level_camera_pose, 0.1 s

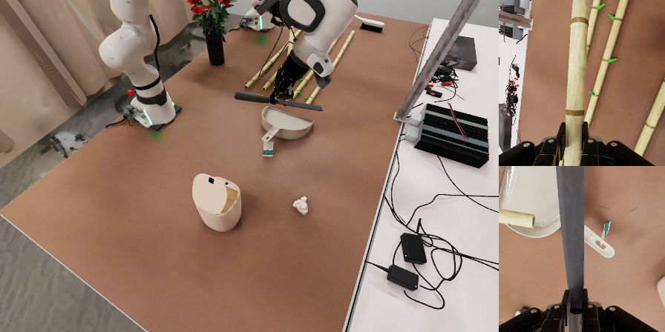R 69 529 690, -44 90 5, 9 10 -99, 17. L 190 536 1251, 64 74 -21, -73 67 15, 21. Camera 770, -2 79 61, 100 3 0
R517632422456590505509510401017 L547634563564574479427567515021

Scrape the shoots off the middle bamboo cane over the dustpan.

R517632422456590505509510401000 L549633564548586481418552525000
